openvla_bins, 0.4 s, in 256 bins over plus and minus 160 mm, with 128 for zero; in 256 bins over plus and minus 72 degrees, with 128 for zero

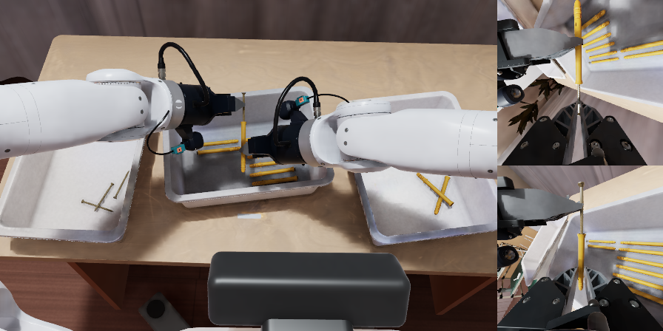R -5 -28 841, -70 6 71, 71 -4 70, 7. L -16 -117 831, 71 -12 69, -70 -6 71, 3. Camera 835, 0 -51 -86

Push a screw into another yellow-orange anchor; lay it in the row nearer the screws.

128 128 128 128 128 128 0 128 144 129 128 128 128 0
